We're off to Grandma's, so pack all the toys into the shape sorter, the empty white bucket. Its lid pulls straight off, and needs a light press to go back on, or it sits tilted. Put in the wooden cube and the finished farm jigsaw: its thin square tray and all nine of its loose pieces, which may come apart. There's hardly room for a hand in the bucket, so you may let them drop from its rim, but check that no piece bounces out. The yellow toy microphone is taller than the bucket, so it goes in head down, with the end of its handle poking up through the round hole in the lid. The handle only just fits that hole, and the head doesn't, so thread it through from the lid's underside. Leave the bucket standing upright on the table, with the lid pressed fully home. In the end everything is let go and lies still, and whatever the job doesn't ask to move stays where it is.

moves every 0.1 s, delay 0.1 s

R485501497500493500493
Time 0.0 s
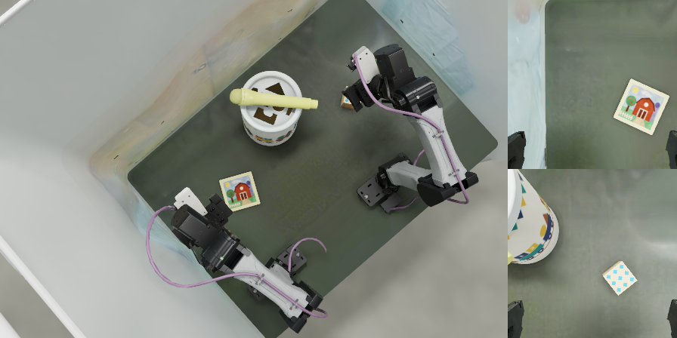C584 R567792342468587537576500565090 L461794257469588536577501564090

R470502494500485500493
R469502494500485500500
R464501494501482500493
R461497493502480501493
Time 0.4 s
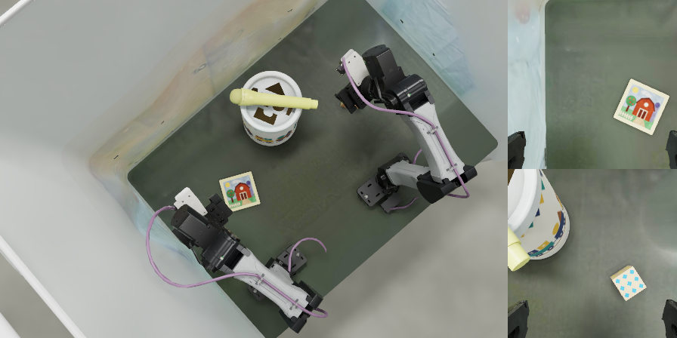C584 R560794340466588532569500573082 L461794257469588536577501564090

R465495494503482502500
R462496494502480502494
R460497492502479502494
R464496493502481502500
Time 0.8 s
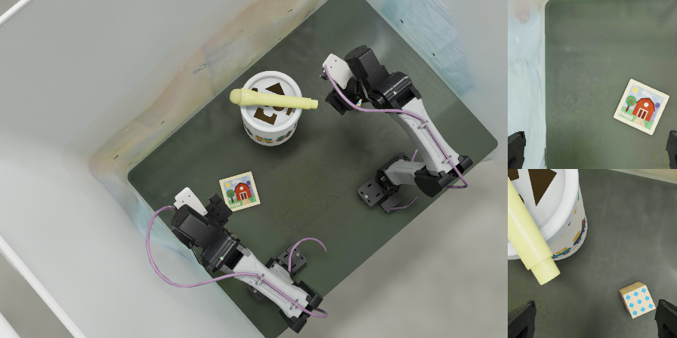C584 R550794339461588527555499584073 L461794257469588536577501564090

R462498491501480502493
R460498491501478502493
R464496492501481502500
R464498491501481502493
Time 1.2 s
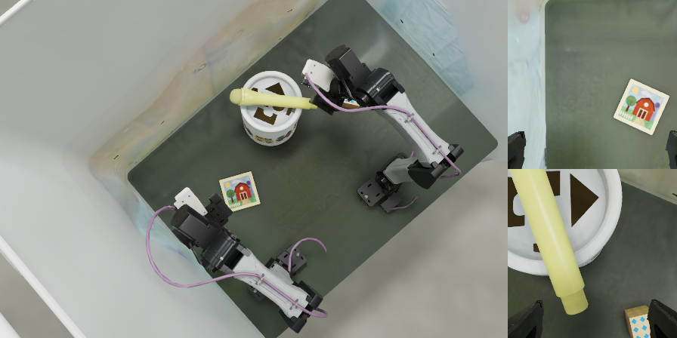C584 R538795337457588519538499592065 L461794257469588536577501564090

R469498491500482502493
R469497490500482502500
R474497491500484502500
R482503491500488501500
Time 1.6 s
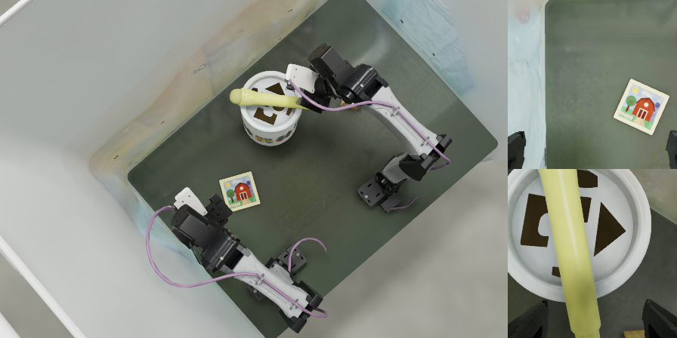C584 R529795336454588513523498597058 L461794257469588536577501564090

R488506492499491501500
R491508493499493501500
R491510494499493501500
R491512494498494500500
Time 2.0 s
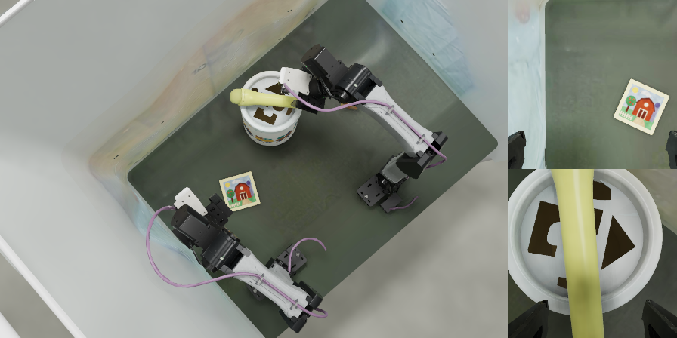C584 R526796335453587511517497599058 L461794257469588536577501564090

R491511494498494501500
R491511494498494501500
R492512494498495500500
R493508494499495500500
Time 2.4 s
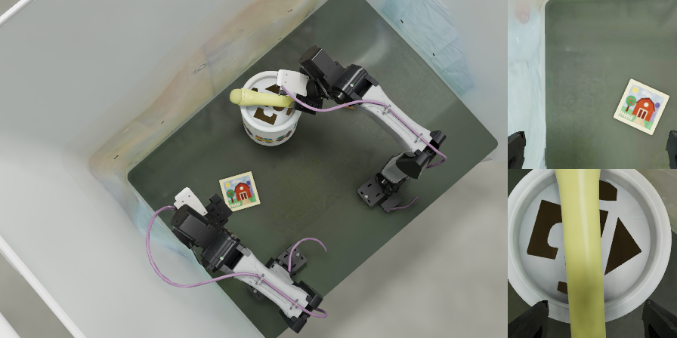C584 R524799334452587509514497599058 L461794257469588536577501564090

R494505495499496500500
R496505495498497500500
R497505496498497500500
R497505496498497500500
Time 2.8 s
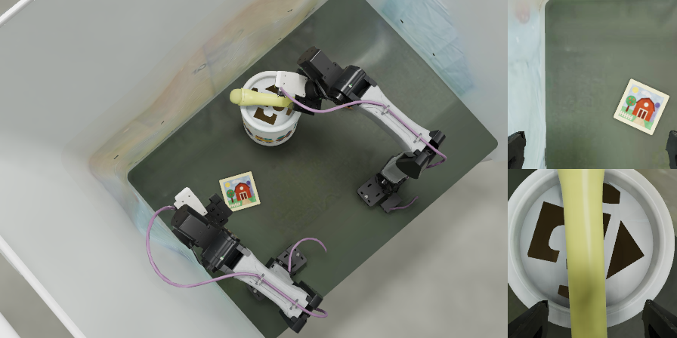C584 R523799334452587509513497599058 L461794257469588536577501564090

R497505495498497500500
R497506495498497500500
R498505495498497500500
R498505495498497500500
R498503495498497500500
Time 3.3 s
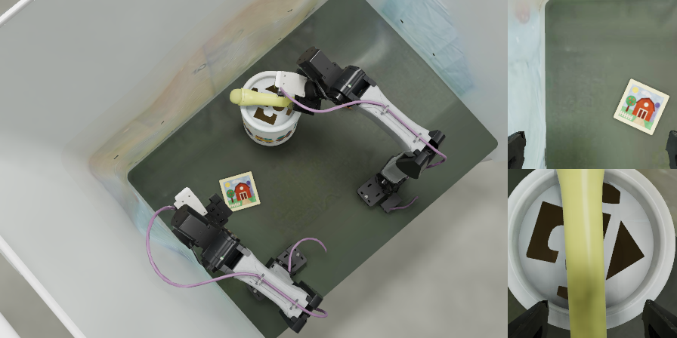C584 R523800334452587509513497599058 L461794257469588536577501564090

R498503495498497500500
R498503495498497500500
R498503495498497500500
R498503495497498500500
R498503495498498500500
R499503496
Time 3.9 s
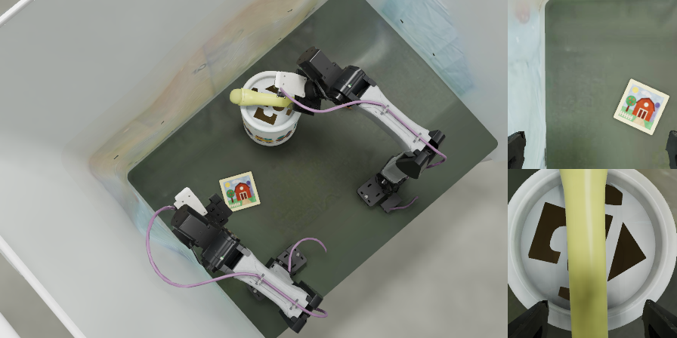C584 R523800334451587508511497599058 L461794257469588536577501564090

R499503497
R499503497
R499503497
R499503497
R499503497
R500503497
R500503498
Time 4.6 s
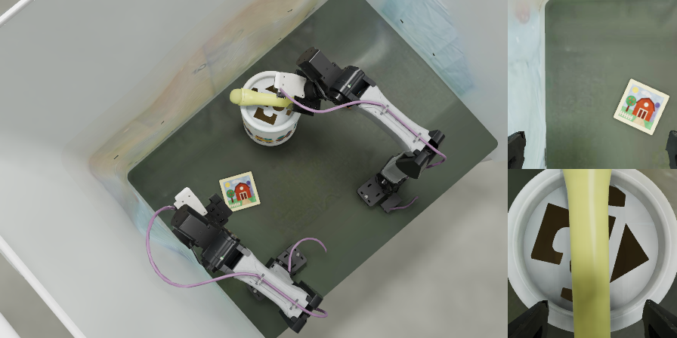C584 R523800333451587507511498599058 L461794257469588536577501564090

R500502499
hold
hold
R485487501500499501500
R471472503500498503500
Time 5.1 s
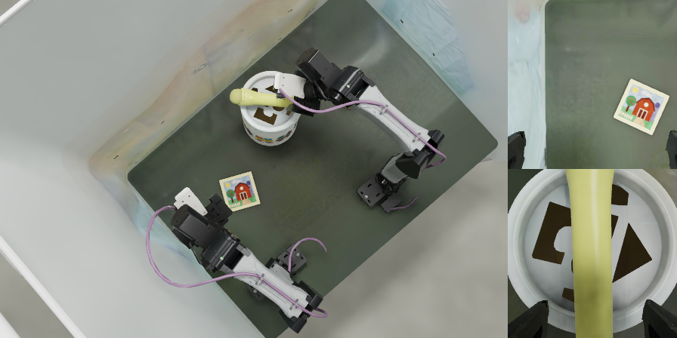C584 R522801333451587506510498599058 L461794257469588536577501564090

R471476503500499504500
R484487500500500503500
R499502497498502500500
R499505498498502500500
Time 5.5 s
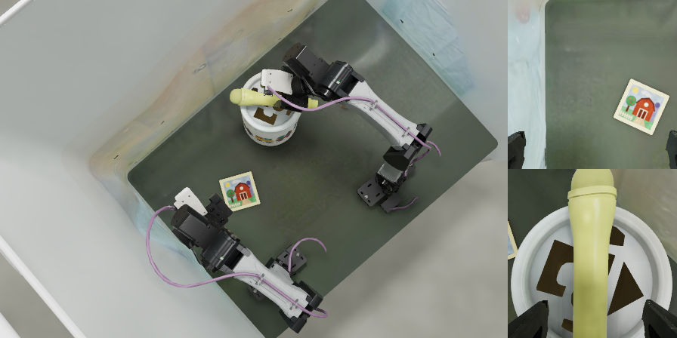C584 R514795334448585506506497600058 L461794257469588536577501564090

R497505499
R495503500
R495501501500502502500
R496499502500502502500
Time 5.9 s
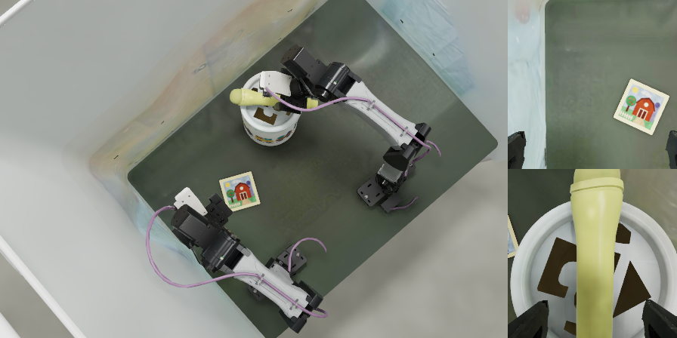C584 R513798334449586505506498600058 L461794257469588536577501564090

R497498502500502502500
R498497502500502502500
R499497501
R499497501
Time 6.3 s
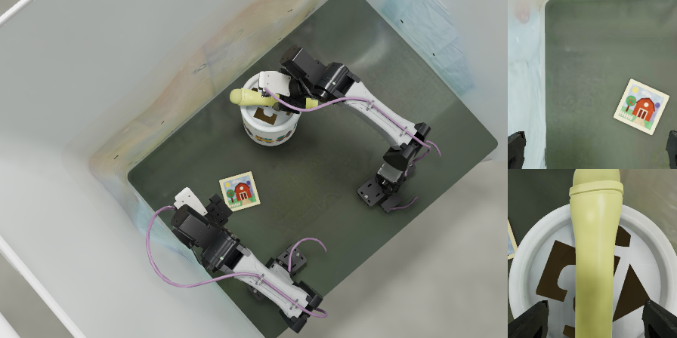C584 R513798334448586505506498600058 L461794257469588536577501564090

R500497501
R500497501
R500497501
R500497501
R500497501
R500497501
R500497501
R500497501
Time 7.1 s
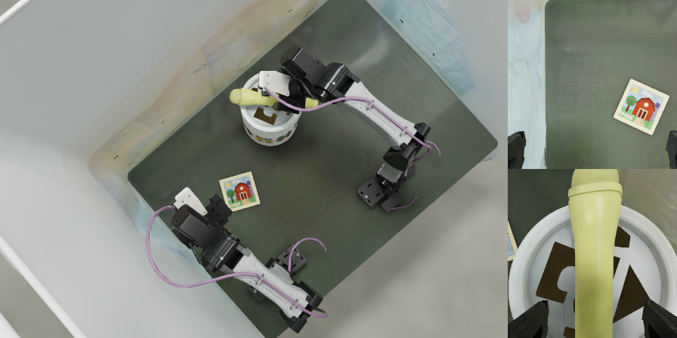C584 R512798334448585505507498600058 L461794257469588536577501564090

R500498500
R500497500
R501498500
R501498500
R501498500
R501497500
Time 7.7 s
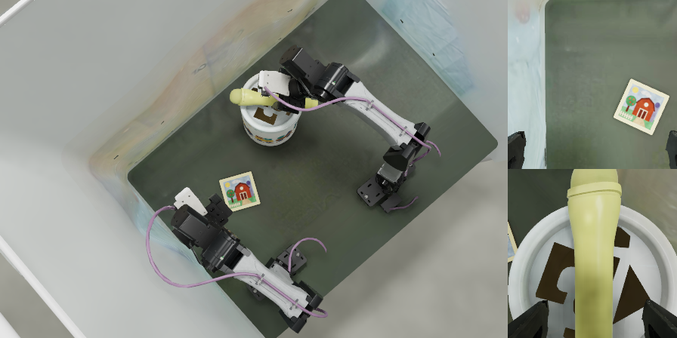C584 R512799334448585505508499600058 L461794257469588536577501564090

R501496500
R501496500
R501496500
R501496500
R501496500
R501496500
R499510500
R497523501
R495532501
R491530502
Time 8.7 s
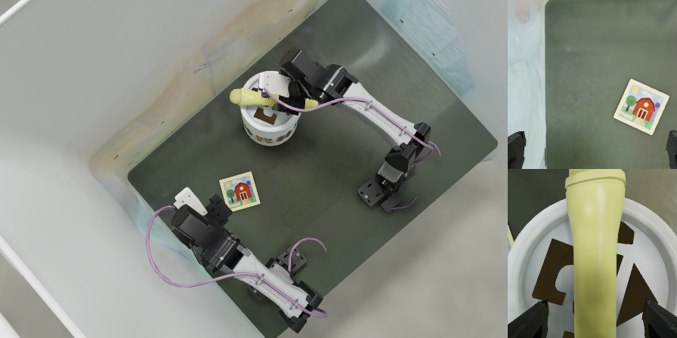C584 R513804334449586504508500600058 L461794257469588536577501564090

R490519503502501504500
R491511503503501504500
R494502503503501504460
R495496502503500504460
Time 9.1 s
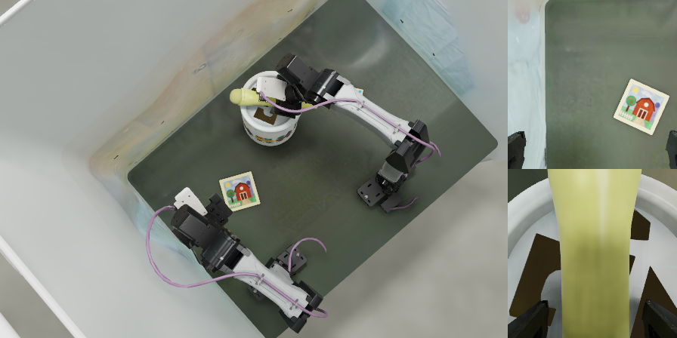C584 R511813334450586504509501600049 L461794257469588536577501564090

R497494501503500503470
R499495500502500502478
R499495500502500502478
R499495500502500501478
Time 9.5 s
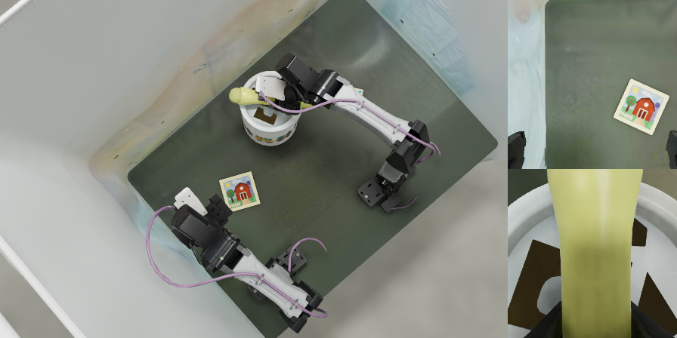C584 R511813334449586504509500600033 L461794257469588536577501564090

R499486499
R499477499
R499459500
R500447500
R501464500
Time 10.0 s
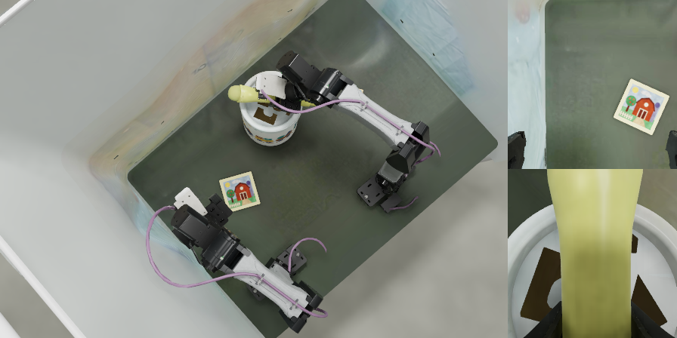C584 R510803335445584507509498600033 L461794257469588536577501564090

R504491498498500496490
R506514496496500492490
R504518498496500493490
R501513499498500495490
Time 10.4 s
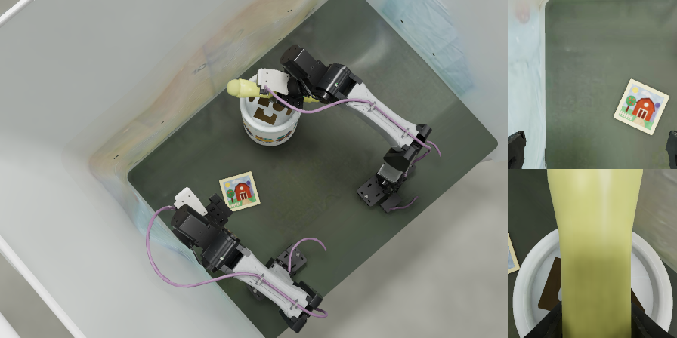C584 R510795334444583508509497600033 L461794257469588536577501564090

R500510500499500496490
R500510501499500496490
R500510501499500497490
R499510501499500497490
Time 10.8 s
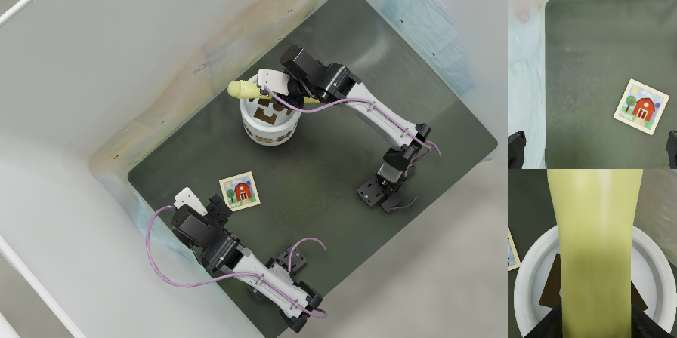C584 R510795334445583507509498600033 L461794257469588536577501564090

R499509501499500497490
R499509501499500497490
R499509501499500497490
R499509501499500497490
R499509501499500497490
R499508501
R499506501
R500502501
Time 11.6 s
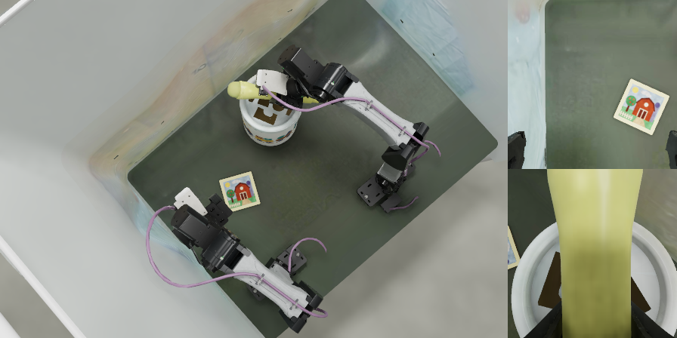C584 R510797334447584506509499600033 L461794257469588536577501564090

hold
hold
hold
R507502488501495501490
R514506475501490502490
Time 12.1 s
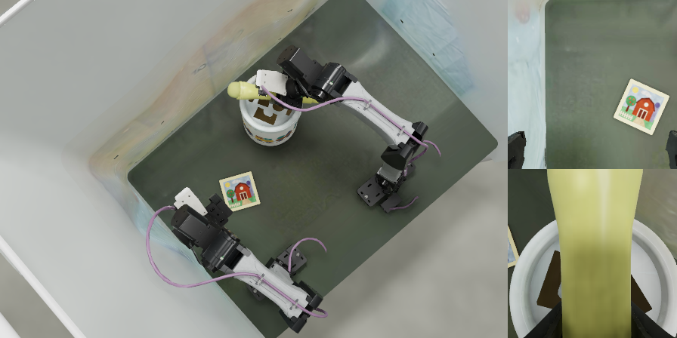C584 R510798334448585505509499600033 L461794257469588536577501564090

R521507463501485503490
R515494470502487506490
R512487471504485510490
R513492470504484510490
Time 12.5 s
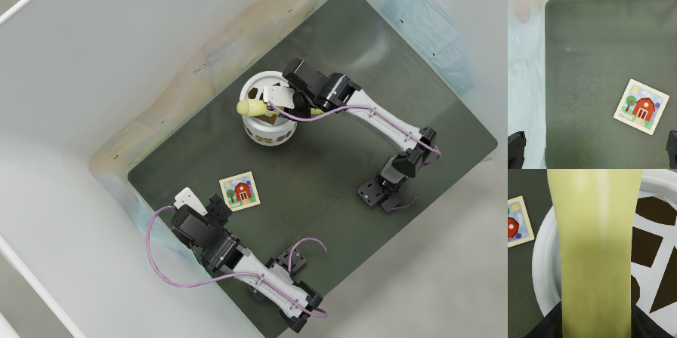C584 R517804325451587499500501600033 L461794257469588536577501564090

R519502462502481508490
R513498471502485507490
R512500473502485508490
R513505473503484508490
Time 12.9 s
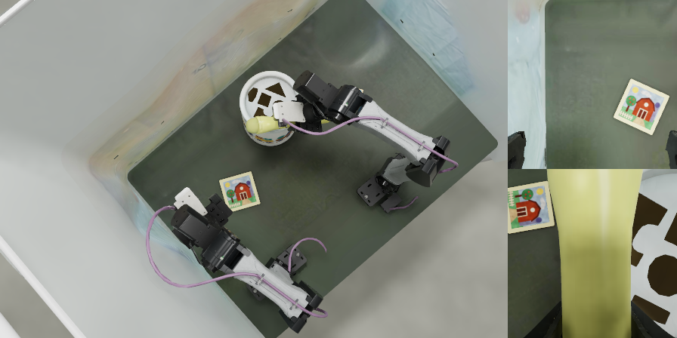C584 R523806316449586493487501599033 L461794257469588536577501564090

R520513467502481507490
R513505474502485507490
R512507478502484508490
R512513480502483508490
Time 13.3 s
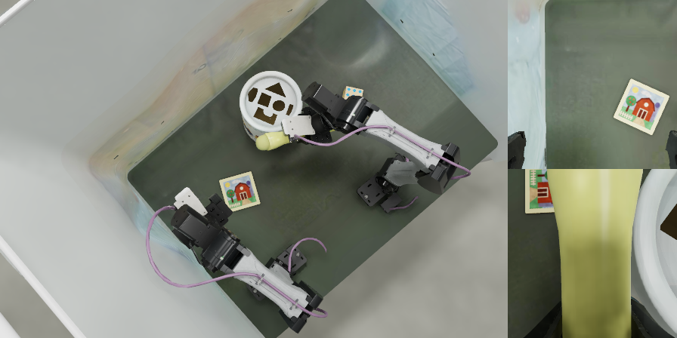C584 R529812308450585486474500596033 L461794257469588536577501564090

R518524477502481506490
R513515482501485506490
R511515485502485506490
R511518487502484507490
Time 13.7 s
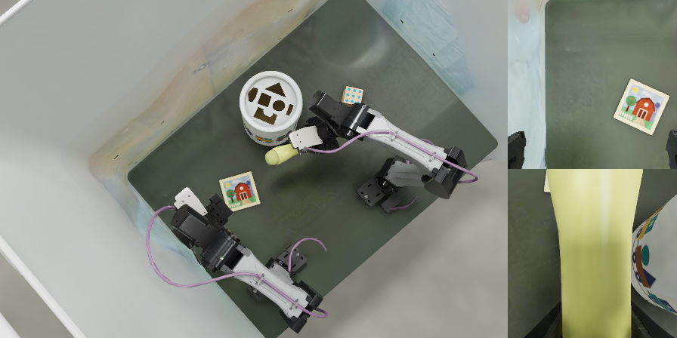C584 R534820303452585479460500592033 L461794257469588536577501564090

R516528484501482505490
R512519487500486505490
R511518488501486506490
R511520487501485507490
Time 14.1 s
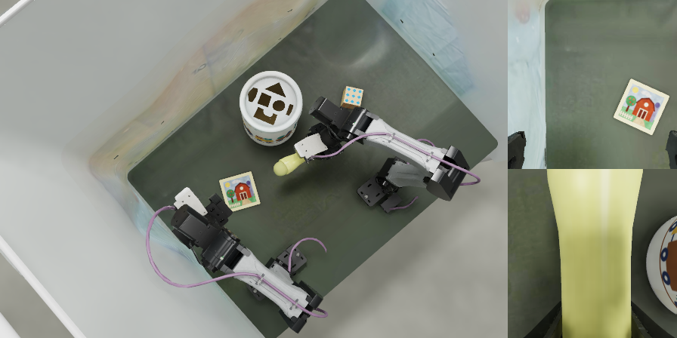C584 R539830299456586473448501586033 L461794257469588536577501564090

R516529484500483505490
R512520487500486505490
R511520487500485505490
R512522485499484505490
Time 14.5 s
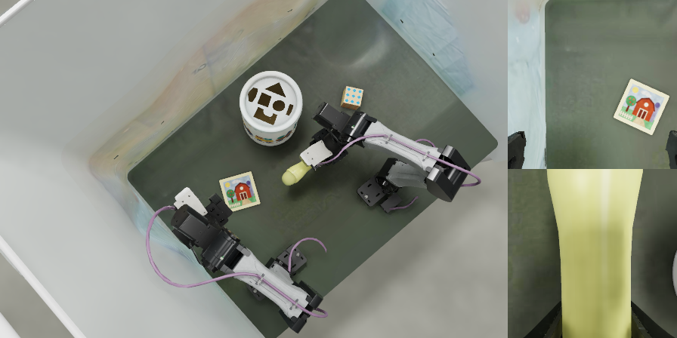C584 R544839295460586468438500578033 L461794257469588536577501564090

R517531481498483504490
R514523484498487503490
R512524484498487503490
R511525484498486504490
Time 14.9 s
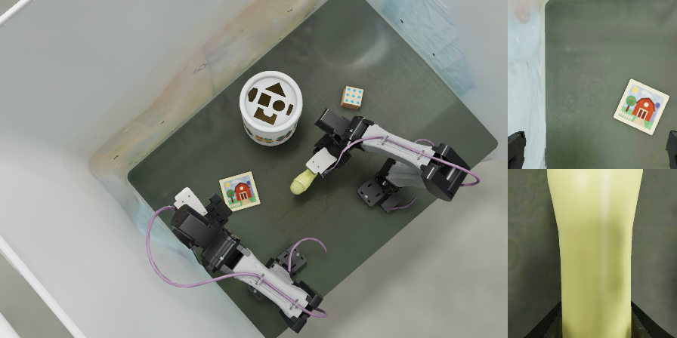C584 R549847291464586464428499569033 L461794257469588536577501564090

R514530482497486503490
R513524484497488502490
R506519489498491504490
R501516492498494504490
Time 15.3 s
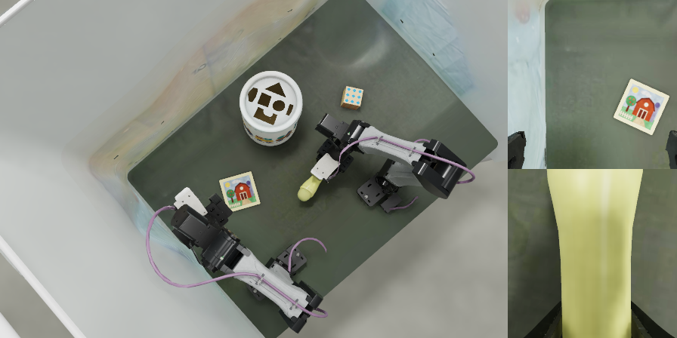C584 R553856288469586460421500562033 L461794257469588536577501564090

R501517492498496503490
R501515492497496503490
R500512493497497503490
R500508494497498503490
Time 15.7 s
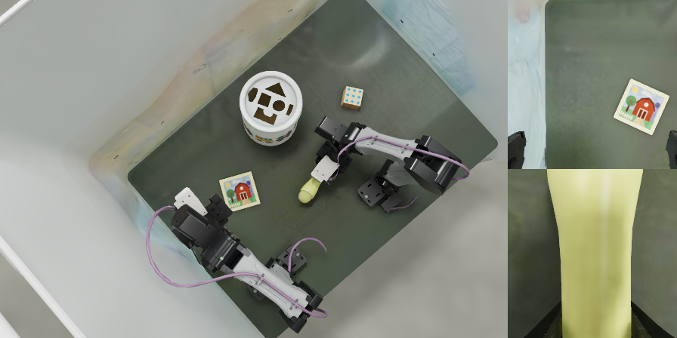C584 R553862287470586459419499559033 L461794257469588536577501564090

R501506493497498503490
R502506493497498502490
R503508492496498501490
R503509492496498501490
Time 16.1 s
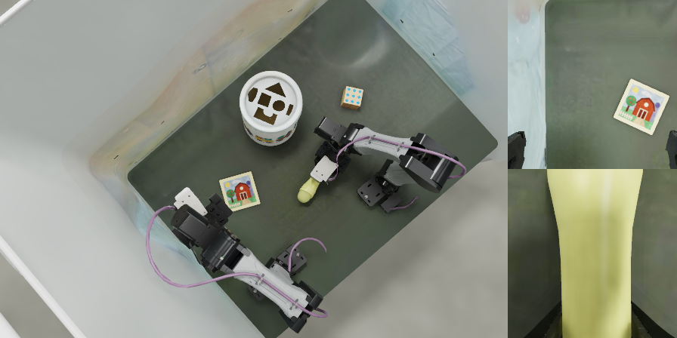C584 R553864288469586460419498558033 L461794257469588536577501564090

R503506492496499501490
R503503492496499502490
R503500492496499502490
R504499492496499501522
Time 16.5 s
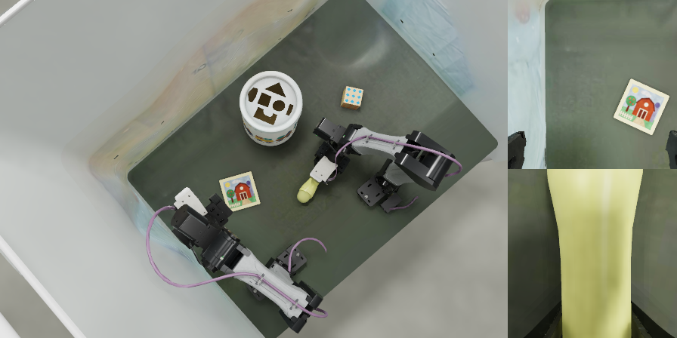C584 R553866288468586460419497558033 L461794257469588536577501564090

R504499491496499500522
R504499491496499500518
R504499492496499500500
R504499492496499500500
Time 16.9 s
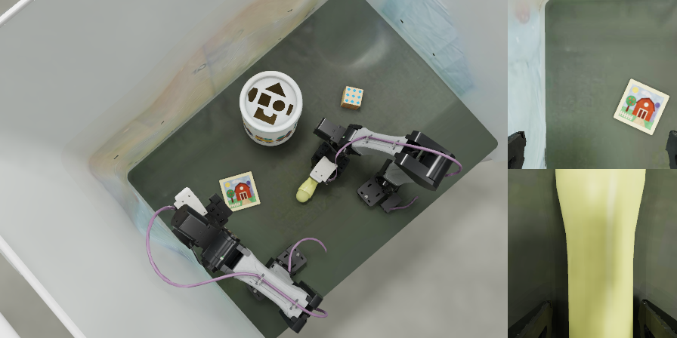C584 R553867288468586460419497558053 L461794257469588536577501564090

R505499492496499500500
R505499492496499500500
R505499492496499500500
R505499492496499500500
R505499492496499500500
R505499493496499500500
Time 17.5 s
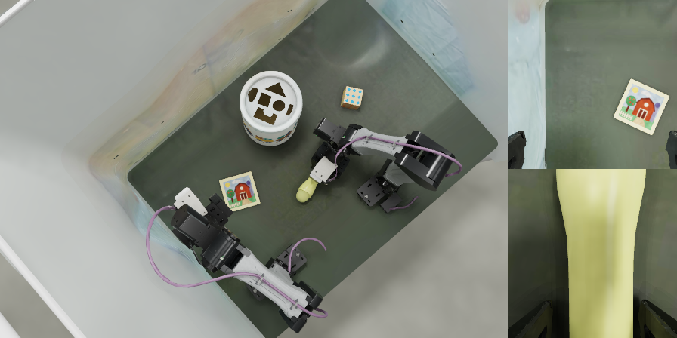C584 R553866287468586459419497558053 L461794257469588536577501564090

R504499495497499500500
R503499497
R503500497
R503500497
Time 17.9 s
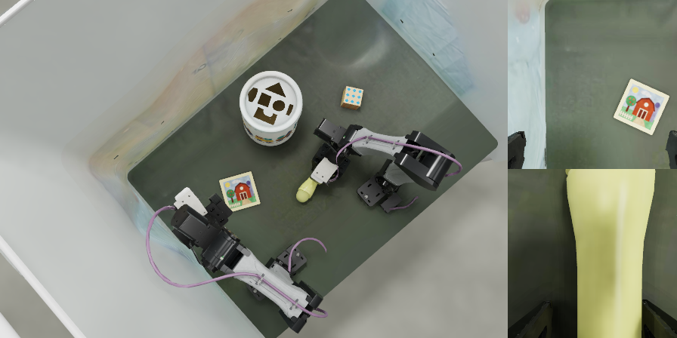C584 R553866286468584457418497557053 L461794257469588536577501564090

R503500498
R503500499
R503500499
R503500498
R503500498
R503500498
R503500499
R503500499
R503500499
R503500498
R503500498
R503500498
R503500499
R503500499
R502500499
R502500499
R502500499
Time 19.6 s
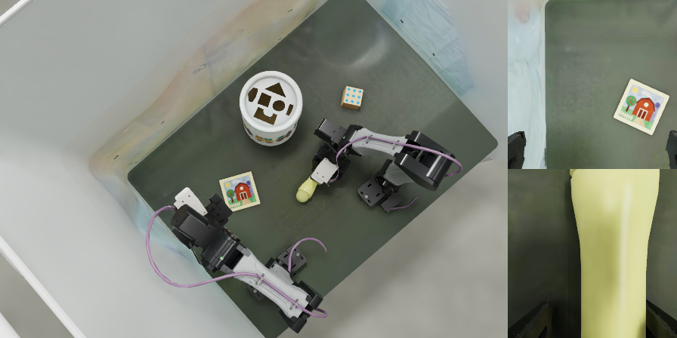C584 R553866286468584457418498557053 L461794257469588536577501564090

R502492499 L502515503501504499483
R502484499 L503529505502507499483
R501477499 L505541508504510498490
R498478501 L504528509506510501500
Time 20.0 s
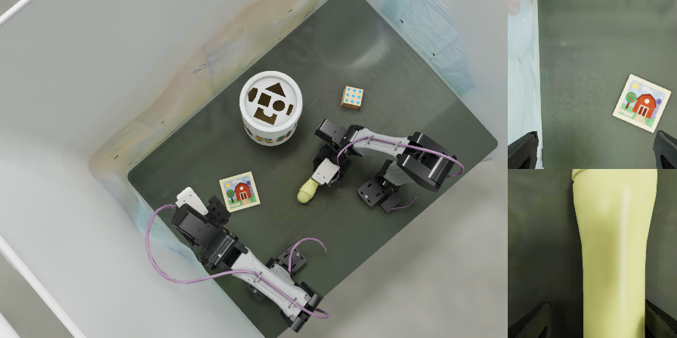C584 R554865285469584456418499557053 L462801257473590535579499562073

R497471501500501500500 L501523512508510502482
R498464501499502499500 L500524513509511503482
R497455501499503499500 L502532513508512502491
R498463500499503498500 L501525512507511502500
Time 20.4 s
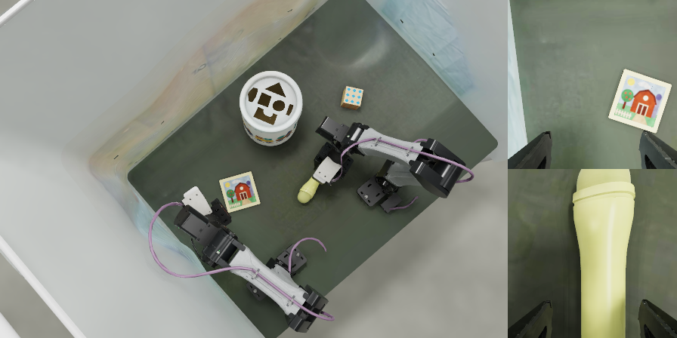C584 R553856286467584457418497557053 L465814259479589540584496554055

R497478497497508495500 L500523513508511502483
R496491495495512493500 L499525514509511503483
R491495495496515493500 L502534513509512501490
R489495499497514495500 L502526512508511501500
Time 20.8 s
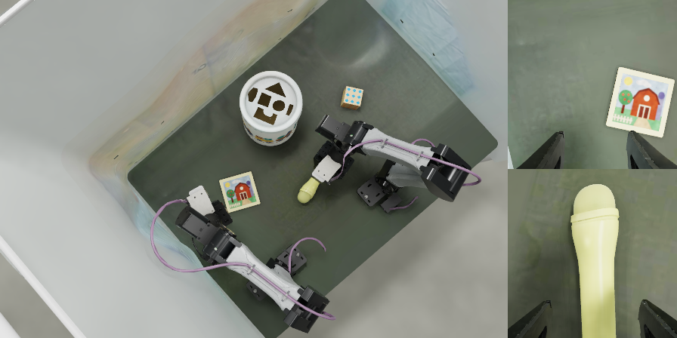C584 R552850285468584457421501561053 L466825261485588544588492546039

R485496502499515496500 L500524514509511502482
R482496505499517497500 L499527515509512502483
R479497504500518497500 L502538514508513500491
R481497506501516498500 L502530512506511500500
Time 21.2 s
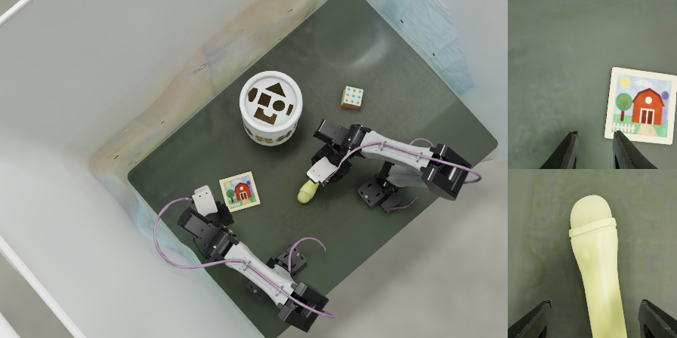C584 R550850283468584457429509570053 L468836263490586550592490537022

R480498507501517498495 L501528513507511501485
R479499508501518497495 L500529514509512501485
R478499507501519497500 L503537514509513500493
R481499507501516497500 L503530511507511499500
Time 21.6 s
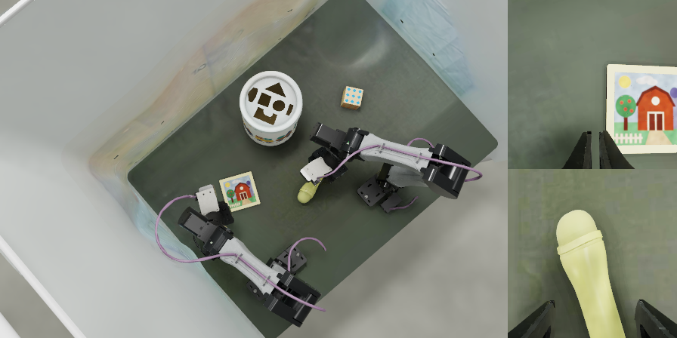C584 R546850282465584459440513579049 L469848265496585553595487527004

R478499507501519497500 L501528512507509501496
R474500506500522496500 L498529512508508502500
R475499507501519497500 L499526508506506501500
R472498508501522497500 L500515506505504501500
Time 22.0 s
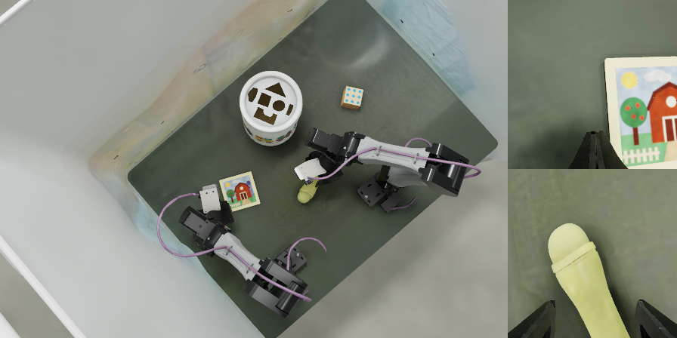C584 R544851281466586462453520586049 L470860267502584555597485519000

R469497509501525497500 L497500507506502502500
R465496507500528496495 L498496506505502502500
R463496507499531496495 L501497503504502500500
R462496508499532496495 L503499501503502499500
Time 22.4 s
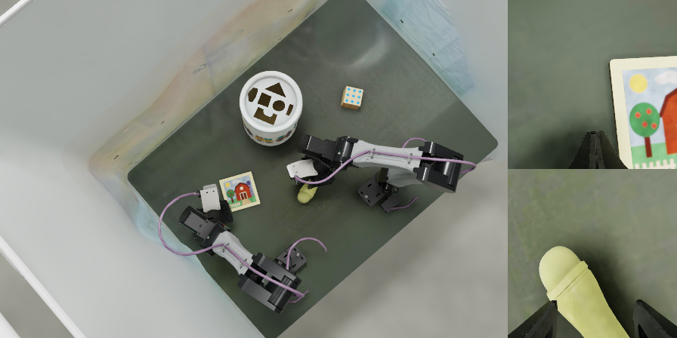C584 R539852280466588466472525593046 L469862268501582557598487518000

R462496508500533496500 L504499501502501498500
R461496507500533496500 L504499500502501498500
R461496507500533496500 L504499500502501498500
R461495507499533497500 L504499500502501498500
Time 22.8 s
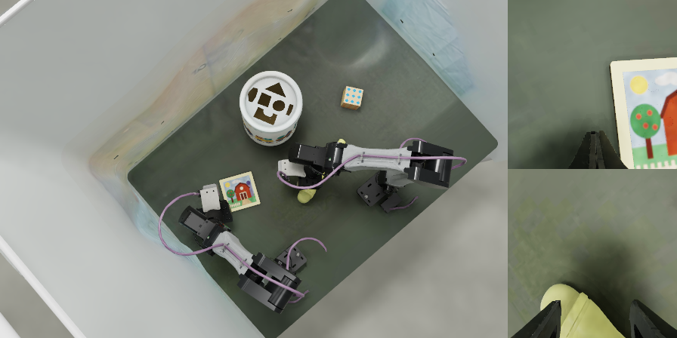C584 R532854279467590472500529596042 L469862268501582557598487517000

R462495508499533497500 L504499500502501498500
R462495507499533497495 L505499500502501498500
R462496506500533497495 L504500500
R463496506500532497500 L503500500
